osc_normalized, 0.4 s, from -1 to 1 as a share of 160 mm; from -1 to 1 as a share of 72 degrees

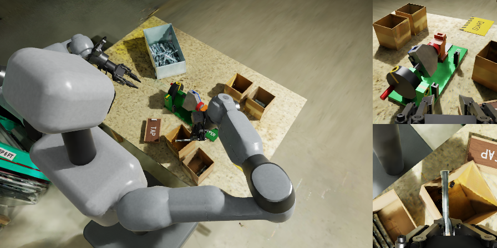R 373 -96 156, -13 31 -94, 62 77 16, 9. L 414 266 227, 35 -73 -59, -90 -43 0, 39. Camera -47 -406 1143, 41 33 -85, 63 -77 0

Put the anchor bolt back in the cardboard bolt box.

[-0.021, -0.401, -0.049, -0.148, -0.146, 0.327, 0.99, 0.000, 0.000, 0.000, 0.000, 0.000, 0.000, 0.12]
